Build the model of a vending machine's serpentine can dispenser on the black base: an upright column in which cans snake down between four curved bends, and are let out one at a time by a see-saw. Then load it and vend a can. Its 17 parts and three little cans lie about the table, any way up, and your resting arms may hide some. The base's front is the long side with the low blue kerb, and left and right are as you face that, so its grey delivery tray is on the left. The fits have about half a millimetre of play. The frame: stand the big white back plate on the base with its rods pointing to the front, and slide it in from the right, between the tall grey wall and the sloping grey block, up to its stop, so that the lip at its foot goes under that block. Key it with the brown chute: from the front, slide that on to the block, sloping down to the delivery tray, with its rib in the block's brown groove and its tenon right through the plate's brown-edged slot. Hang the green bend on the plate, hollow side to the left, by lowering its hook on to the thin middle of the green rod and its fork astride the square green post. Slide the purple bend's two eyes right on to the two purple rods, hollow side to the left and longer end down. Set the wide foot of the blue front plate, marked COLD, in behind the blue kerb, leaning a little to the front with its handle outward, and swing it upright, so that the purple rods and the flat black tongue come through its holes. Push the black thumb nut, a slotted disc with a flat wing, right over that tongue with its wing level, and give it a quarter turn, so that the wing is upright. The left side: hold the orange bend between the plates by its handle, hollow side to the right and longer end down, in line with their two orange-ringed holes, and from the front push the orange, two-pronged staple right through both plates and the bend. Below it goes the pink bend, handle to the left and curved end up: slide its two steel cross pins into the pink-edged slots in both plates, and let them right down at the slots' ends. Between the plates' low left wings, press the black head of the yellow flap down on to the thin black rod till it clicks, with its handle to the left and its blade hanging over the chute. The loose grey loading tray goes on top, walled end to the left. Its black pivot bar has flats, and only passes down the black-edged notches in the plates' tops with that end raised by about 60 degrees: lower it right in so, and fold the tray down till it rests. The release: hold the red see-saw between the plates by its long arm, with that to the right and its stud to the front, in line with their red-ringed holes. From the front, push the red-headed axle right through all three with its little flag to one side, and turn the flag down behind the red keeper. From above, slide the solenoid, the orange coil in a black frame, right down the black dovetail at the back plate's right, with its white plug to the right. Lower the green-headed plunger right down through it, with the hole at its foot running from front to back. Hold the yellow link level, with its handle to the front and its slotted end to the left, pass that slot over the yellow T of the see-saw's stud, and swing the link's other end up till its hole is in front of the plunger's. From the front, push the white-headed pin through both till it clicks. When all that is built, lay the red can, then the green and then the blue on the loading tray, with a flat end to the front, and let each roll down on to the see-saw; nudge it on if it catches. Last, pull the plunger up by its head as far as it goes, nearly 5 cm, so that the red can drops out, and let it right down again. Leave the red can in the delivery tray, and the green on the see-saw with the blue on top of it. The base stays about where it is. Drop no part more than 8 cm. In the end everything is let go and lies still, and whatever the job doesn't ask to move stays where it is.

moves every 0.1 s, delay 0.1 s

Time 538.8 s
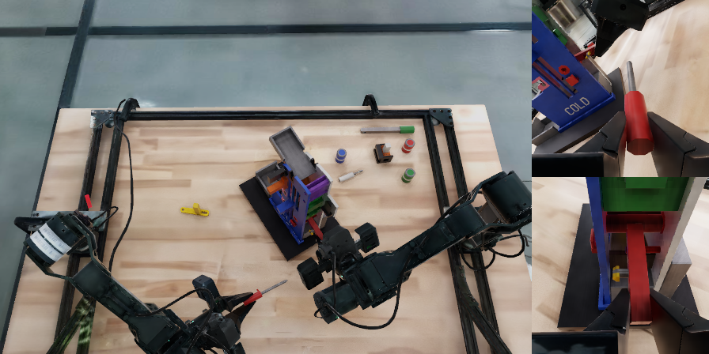C564 R529739328458558570586501551012 L492738295580525554532558425014

L508498510514501504490
L507498510512501504490
L506498511512500505490
L505499512513500505490
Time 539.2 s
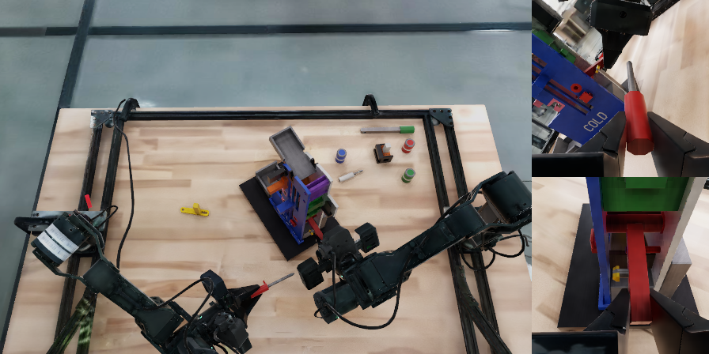C564 R529739328458558570586501551012 L495736299580520556527572436014

L505498512512500505490
L504499513512499505490
L504499513511499505490
L504499515512499505490
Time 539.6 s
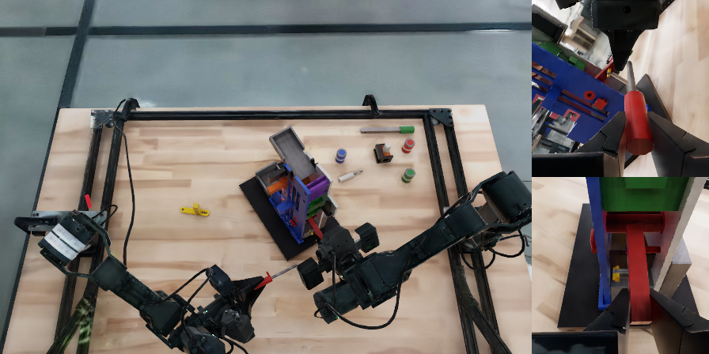C564 R529739328458558570586501551012 L497735304579516559522583448014

L502499515512499506490
L501500515512498506490
L501501516511498506490
L501500511508499504490
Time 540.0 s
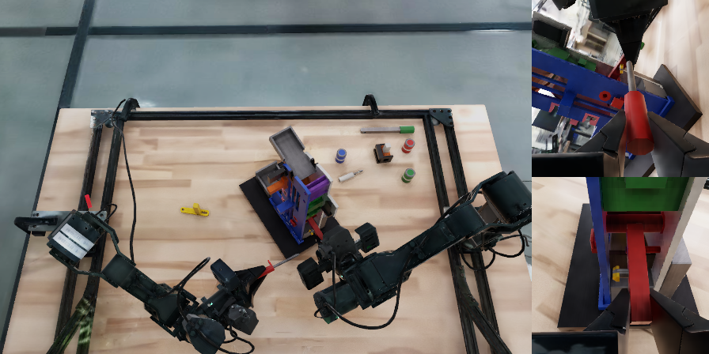C564 R529739328458558570586501551012 L498734310577512563516592463014

L500500510507499504490
L499501511508498505490
L499500513509498505490
L499500512508499504490
